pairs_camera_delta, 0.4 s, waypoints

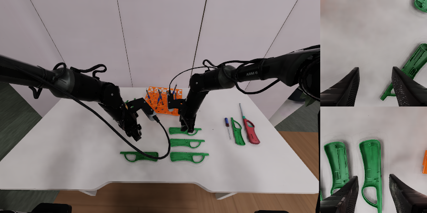R 101 80 523, -14 71 69, 3 -70 72, 44. L -98 94 470, 21 59 78, 55 59 -59, 44. Camera 479, 1 -71 -70

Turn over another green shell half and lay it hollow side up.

R: position x=+0 y=+0 z=+0 grip=+1 | L: position x=-29 y=-71 z=+78 rotation rx=+0.4 ry=-23.8 rz=-24.0 grip=+5
